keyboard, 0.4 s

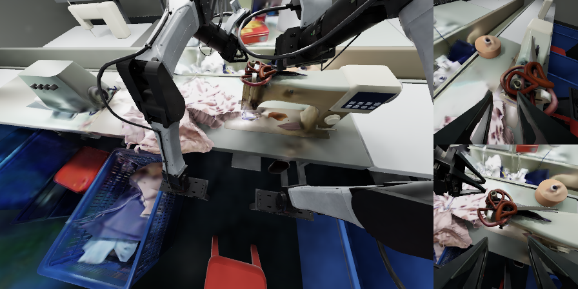R 173 199 355, -9 73 67, 99 0 14, 63. L 77 250 506, 80 57 16, 27 -11 -96, 41. Camera 558, -7 88 47, 100 8 0

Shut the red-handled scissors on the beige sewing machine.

R> x1 L> a15 r8 s3 z19
